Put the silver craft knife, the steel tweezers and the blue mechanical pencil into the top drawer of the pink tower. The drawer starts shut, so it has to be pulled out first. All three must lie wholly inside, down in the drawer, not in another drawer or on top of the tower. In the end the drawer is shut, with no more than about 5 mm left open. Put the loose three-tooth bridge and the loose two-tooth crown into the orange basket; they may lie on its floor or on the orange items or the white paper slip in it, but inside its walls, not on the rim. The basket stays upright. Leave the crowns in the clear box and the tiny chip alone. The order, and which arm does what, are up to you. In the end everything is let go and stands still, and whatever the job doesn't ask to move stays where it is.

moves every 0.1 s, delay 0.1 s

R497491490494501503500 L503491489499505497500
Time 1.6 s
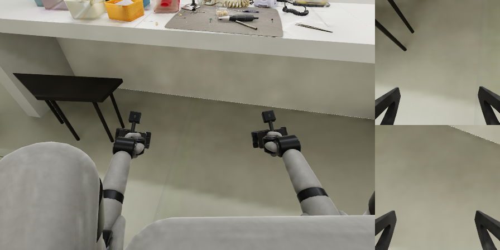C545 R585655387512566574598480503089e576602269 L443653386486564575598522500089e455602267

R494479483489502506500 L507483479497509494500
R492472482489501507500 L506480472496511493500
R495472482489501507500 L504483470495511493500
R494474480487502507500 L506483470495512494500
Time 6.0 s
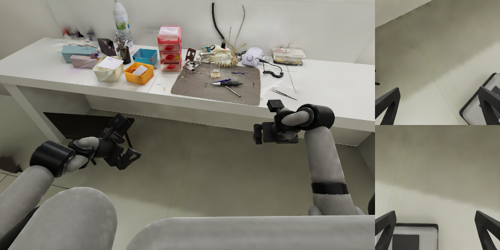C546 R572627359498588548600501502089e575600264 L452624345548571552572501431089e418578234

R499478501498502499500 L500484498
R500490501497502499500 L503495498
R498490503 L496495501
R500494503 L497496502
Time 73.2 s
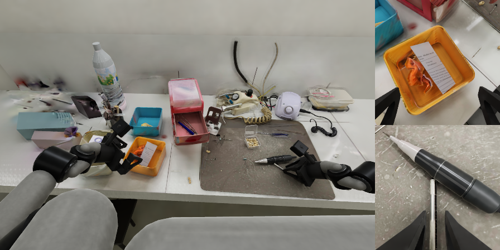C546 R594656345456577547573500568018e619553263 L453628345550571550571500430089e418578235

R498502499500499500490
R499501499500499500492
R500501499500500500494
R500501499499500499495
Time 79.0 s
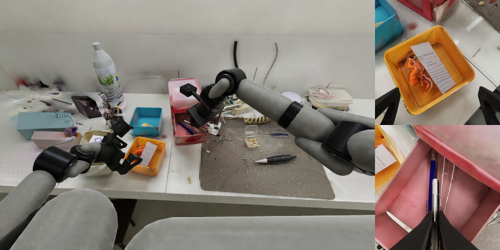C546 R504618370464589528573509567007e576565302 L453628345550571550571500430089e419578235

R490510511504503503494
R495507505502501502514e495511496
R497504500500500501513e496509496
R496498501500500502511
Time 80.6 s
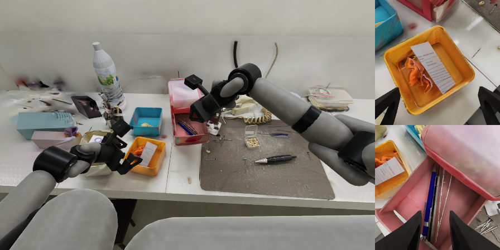C546 R506609370453582533567508574031e584567297 L453628345550571550571500430089e419578235

R508498496502497501500
R507498495502497501500
R506498494502496501500
R504499495501497501500
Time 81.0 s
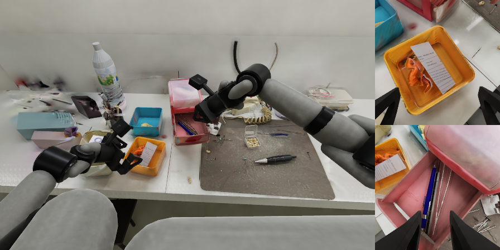C546 R508608368449579534563508577031e589565295 L453628345550571550571500430089e419578235

R503501497
hold
hold
hold
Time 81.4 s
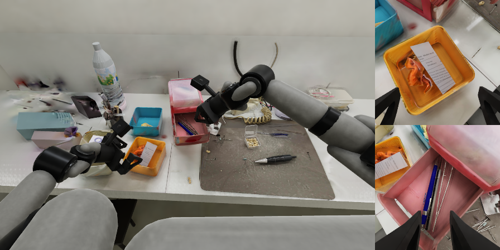C546 R509608367449579533562508578031e591565294 L453628345550571550571500430089e418578235

hold
R496503484503499502492
R494504471506499504492
R495510464506500503488
R498514465506501503486
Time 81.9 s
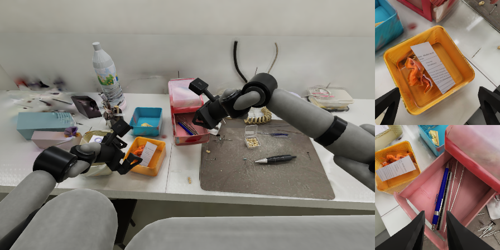C546 R507607360445574537560505580022e594568289 L453628345550571550571500430089e418578235

R497512467508500504487e513522467
R498511472507500503491e510519471
R500524484502503502495
R501533496501506500500
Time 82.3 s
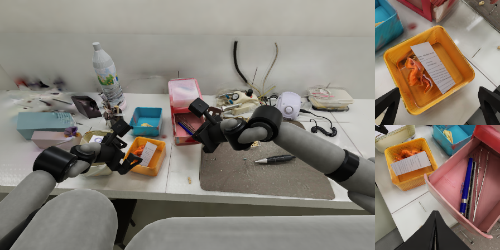C546 R504612348440567543559501580000e599576279 L453628345550571550571500430089e418578235

R502523500500505499500
R499516505
R499512515500502500500e487514498
R498508524e483514503
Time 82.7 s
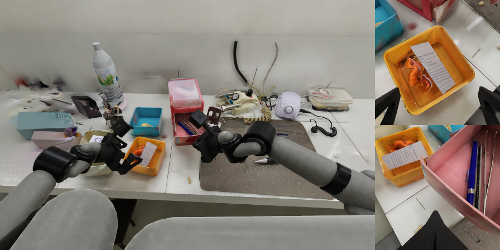C546 R504621348442567546563500578000e597580276 L453628345550571550571500430089e418578235

R497504525
R497501531
R497496539
R496495542
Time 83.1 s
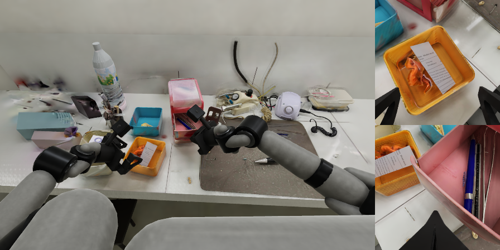C546 R503624358442568545563502577000e590582280 L453628345550571550571500430089e419578235

R495495540
R495494540
R495494540
R497494531
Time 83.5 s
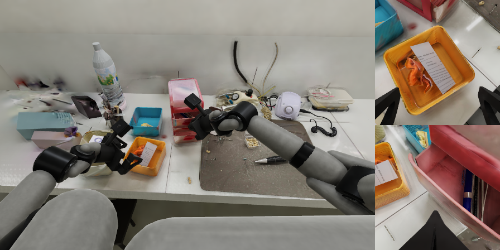C546 R501624373443568545563502577000e584580288 L453628345550571550571500430089e419578235

R498494521
R499496512
R500496510
R501496509
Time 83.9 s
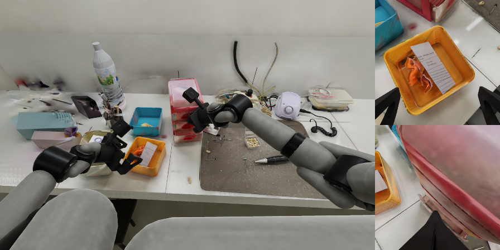C546 R500624379443568545563502578000e580578292 L453628345550571550571500430089e419578235

R502495509e496502500
R510494497502502500514
R517493488501502500511
R519497484500501499509
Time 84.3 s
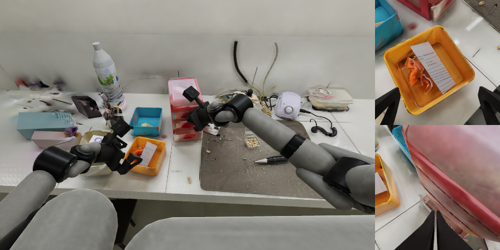C546 R500622379442567547563501578006e580579291 L453628345550571550571500430089e419578235

R515503491
R513504492499502499512
R511500492500502500512
R510498492500502500507
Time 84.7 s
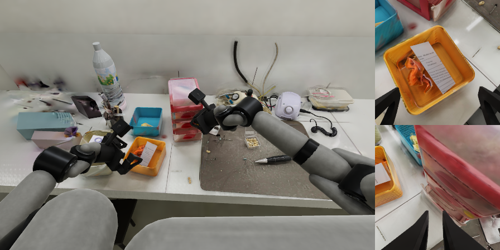C546 R505621375442567547563500578018e586579288 L453628345550571550571500430089e419578235

R511501495
R509500495
R509499496
R509500496
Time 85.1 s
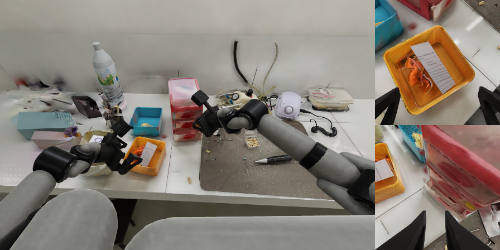C546 R507621372442567547563500578021e589580285 L453628345550571550571500430089e419578235

R509500496
R508500497
R506500500
R504500501
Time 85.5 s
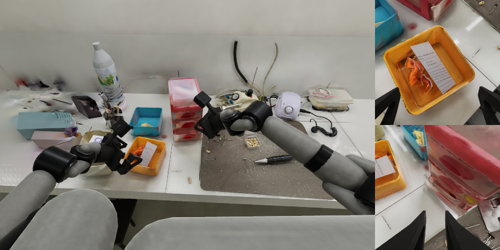C546 R509621370442567547563500578021e590580284 L453628345550571550571500430089e419578235

R503500501
R503500501
R503499501
R502499501
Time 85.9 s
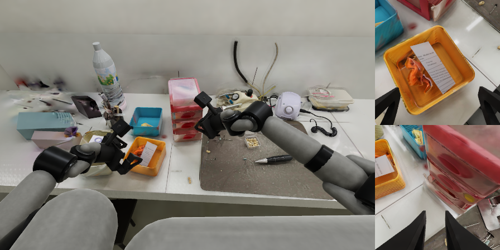C546 R509621370443567547564500577021e591580283 L453628345550571550571500430089e418578235

hold
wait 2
R515500498499501500500 L510499503500504503491
R530501495499502499500 L520500507499507505491
R539503494499503498500 L523497511500509507495
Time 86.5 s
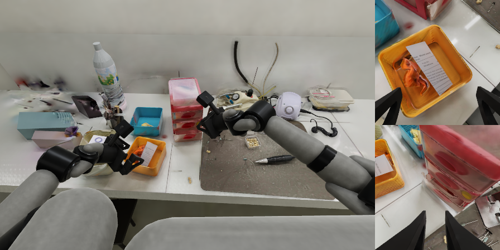C546 R513620370444567548565500576021e593579282 L457630345551572547569499428082e418578237

R526504493 L513492512502506506500
R523503494500501501506 L514493511501506506489
R527501493500502501506 L520498509500507507489
R536502492 L523496511500508507495
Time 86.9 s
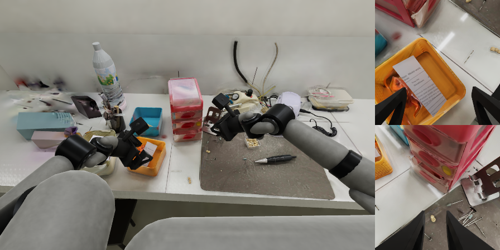C546 R525622368447568550568500573025e600577277 L465630347550576541560503420071e416574246

R525503494499501500500 L512493513502505505500e498489522
R524502493499502500500 L513493513501505504489e500490522
R527501492 L517497511500507506489
R536502493500502499500 L523495512500509506495
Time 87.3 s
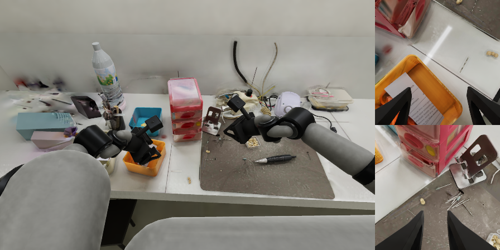C546 R537622366449569551571500571026e607574271 L473630350548580535552507415060e416571255

R525503494e511494487 L516493512501506504500
R522503492499501500505e510494487 L515495511501505504490
R526502491499502501505 L519499510500507506490
R536503491 L526498510499509506494
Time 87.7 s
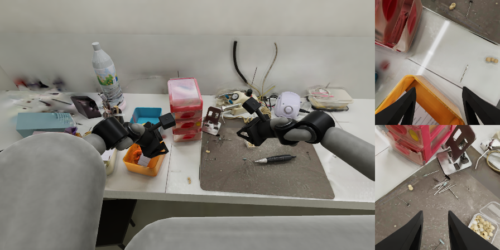C546 R550623364452569553574499568029e612570265 L480630353545584530543510410049e419571263

R524503493499501500500 L517494511501506504500
R522503492498501500500 L516494512501505504490
R526501493499502501500 L519502509499507506490
R536502493500502499500 L526502509499509506494
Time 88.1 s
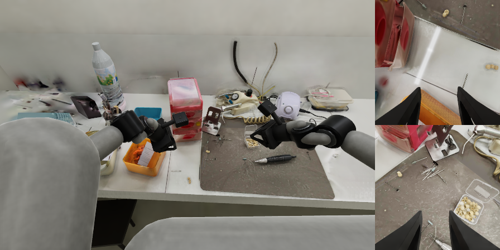C546 R562624362454570554576500565030e617564261 L488631356542587525533511406038e423571271

R524504493 L518496510501506503500
R523505491498501500506 L517498511501505504500
R529502492498502501506 L520506509500507506500
R538503493499502499500 L528508508499509506500
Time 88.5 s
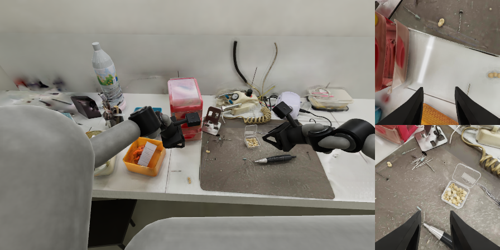C546 R572624360455570556578500562033e621558257 L496633359538590520523512403035e429570279

R526504494 L521501509500507503500
R510505494 L522503511500507504500
R500501498 L524510511500509506500
R499498500 L529511508499510505500
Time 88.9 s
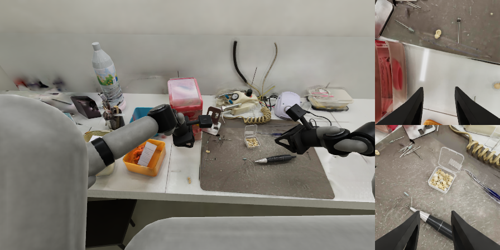C546 R582625358458571556579499561034e623551256 L504637363533593515512512401035e437570287

R499498501 L521502506500506503500
R499498501 L514501508501504503500
R499498501 L512505507500505503500
L513507504499505503500
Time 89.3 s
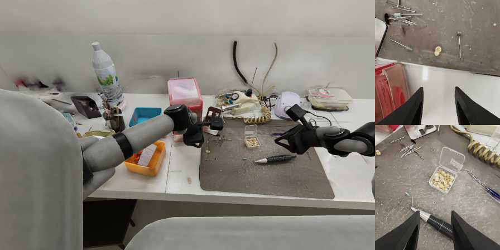C546 R581625358457571555579500561034e623551256 L511640365529595512503511401035e445570292

L513503503500504502500
L511501504501504502500
L508502503500503502500
L507502502500503502500
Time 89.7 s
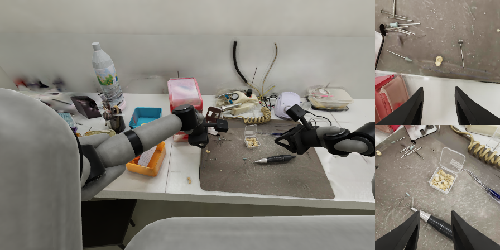C546 R581625358457571555579500561034e623551256 L516643366527596510498511401035e450570295

L507502503500503502500
L507502503500503502500
L506501502
L504499501
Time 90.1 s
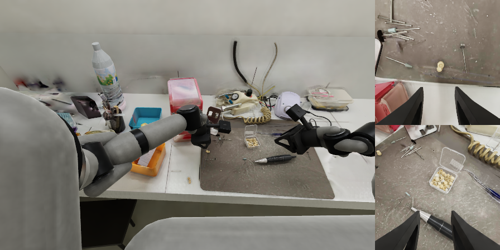C546 R581625358457571555579500561034e623551256 L518644367525596509495510401035e453570296

L501498501
hold
hold
hold
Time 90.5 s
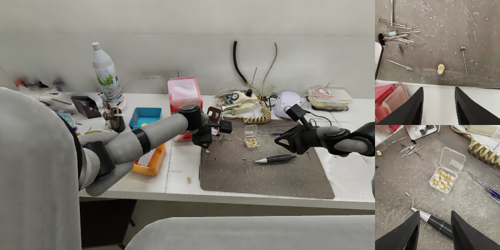C546 R581625358457571555579500561034e623551256 L518644367525596509494511401035e454570297

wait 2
L504511500500504500495
L507524500500508500495
L508526499500505500495
L508523498
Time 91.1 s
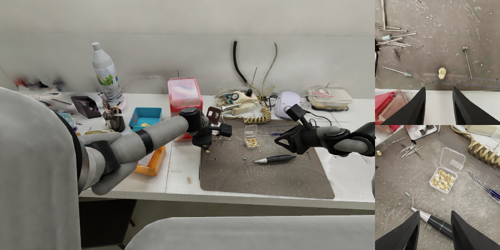C546 R581625358457571555579500561034e623551256 L519650368524597507487511401030e456571297

L507516500500500498494
L505511501500500498495
L502508501500499499490
L502506500500499500491
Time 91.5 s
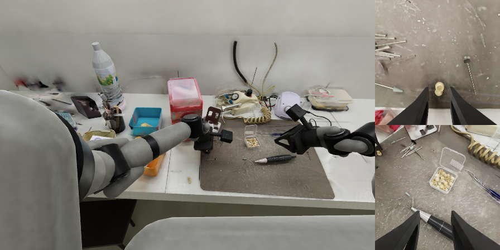C546 R581625358457571555579500561034e623551256 L521656367525597506486510402021e460574297

L501503501501499499491
L502501501501499499493
L501496500500499499494
L500492500500499499495
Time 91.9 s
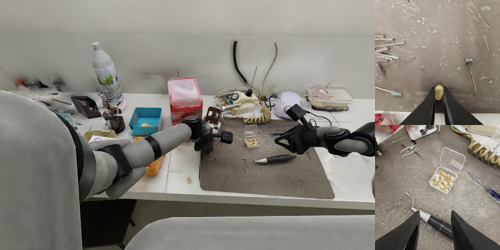C546 R581625358457571555579500561034e623551256 L521657368525597507486510402009e460574297

L499477497500499499495
L496466493499499500495
L495458494500500500505
L494458495
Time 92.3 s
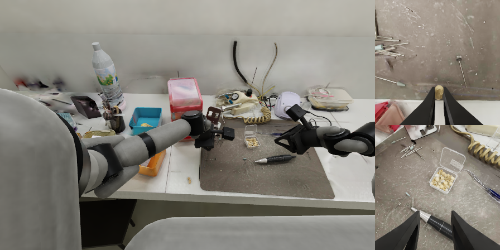C546 R581625358457571555579500561034e623551256 L522648366525597507486510402009e456572297

L494476496
L496493498
L498501497
L499502496
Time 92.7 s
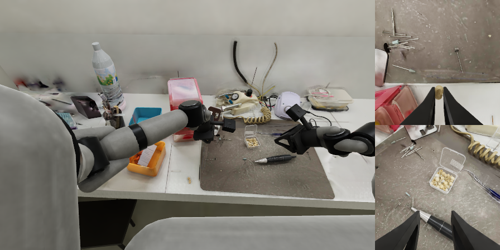C546 R581625358457571555579500561034e623551256 L520639366525597508485512402009e451567297

L500501496
L500501497
L501500498
hold
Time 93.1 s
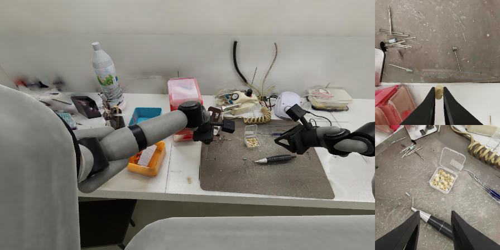C546 R581625358457571555579500561034e623551256 L520640365525597507486511402009e450567297

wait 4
L486498496499501499500
L471496493498502499500
L460496493498501499500
L459496495498501499500
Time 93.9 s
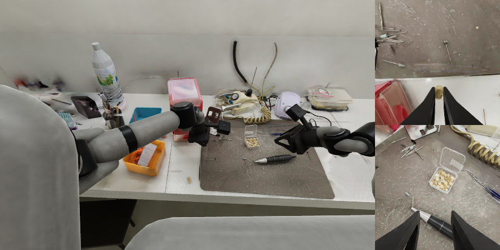C546 R581625358457571555579500561034e623551256 L514639362527596505484509402009e445566295

L462495494498502499500
L464496494498502499500
L463496496498502499500
L462497496498503499500
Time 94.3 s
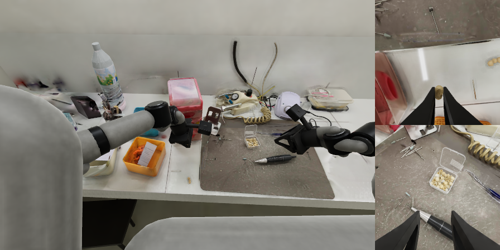C546 R581625358457571555579500561034e623551256 L499637359529596501482506402009e434562289

L465498498498502499500
L465499499498502499500
L464499500498502499500
L466500501498501499500
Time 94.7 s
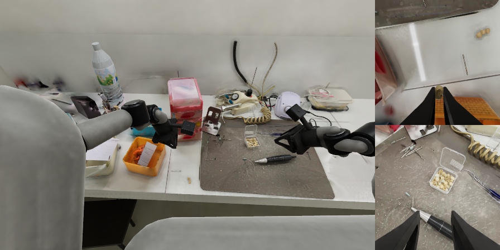C546 R581625358457571555579500561034e623551256 L486636358531595497478504403009e428559285

L463502501498501499500
L463502501498502499500
L465502501498501500500
L477508501
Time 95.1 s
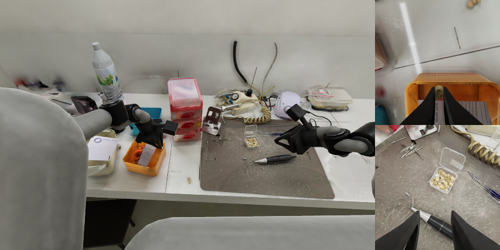C546 R581625358457571555579500561034e623551256 L472637358532594493475501403009e424557282

L490515499499501499500
L499519498
L503517500
L504512502
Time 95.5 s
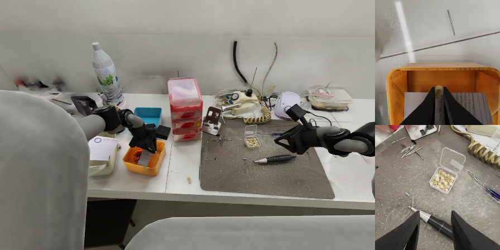C546 R581625358457571555579500561034e623551256 L468643356533594490475499403009e425559282

L503507504
L501506504
L499506504
L499507504
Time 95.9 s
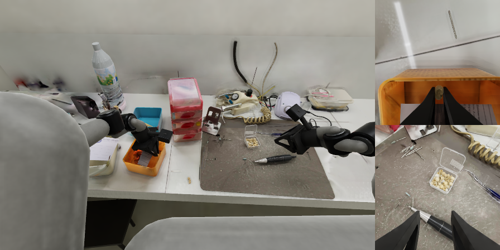C546 R581625358457571555579500561035e623551256 L470647356533594490475499403009e426562282

L499507504
L499507504
L499504504
L499501503501500500514
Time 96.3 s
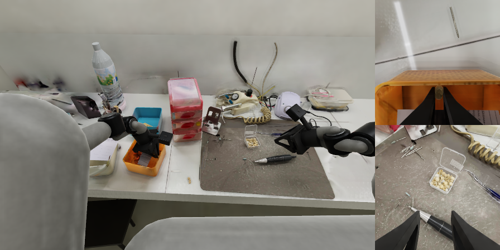C546 R581625358457571555579500561035e623551256 L470650356533594490475499403009e427563283

L499499504501500500510
L498499504501500501506
L499499503
L499499503
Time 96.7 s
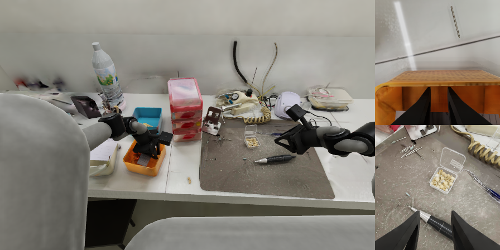C546 R581625358457571555579500561035e623551256 L470650356533594490475499403019e428564283

L499499503
L499499502
L499498502
L499498501
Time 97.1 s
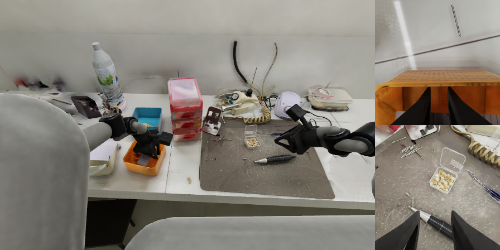C546 R581625358457571555579500561035e623551256 L470650357533594490475499403019e427563283

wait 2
L499485500
L498472500
L496463500
L495463500
L505479493499507499500
